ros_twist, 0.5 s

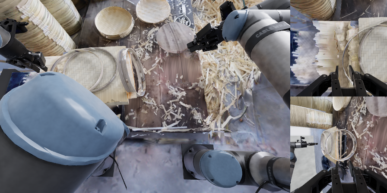R 449 -164 375, -10 83 -55, 6 -55 -83, 31. L 370 480 318, -1 -5 -100, 13 -99 5, 32. Camera 68 6 821, 34 3 -94, 3 -100 -2

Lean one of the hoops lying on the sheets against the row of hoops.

right_twist: {linear: {x: 0.018, y: -0.264, z: 0.042}, angular: {x: -0.33, y: -0.06, z: 0.00}}
right_gripper: {position: 0.032}
left_twist: {linear: {x: 0.000, y: 0.000, z: 0.001}, angular: {x: 0.00, y: -0.01, z: 0.00}}
left_gripper: {position: 0.032}
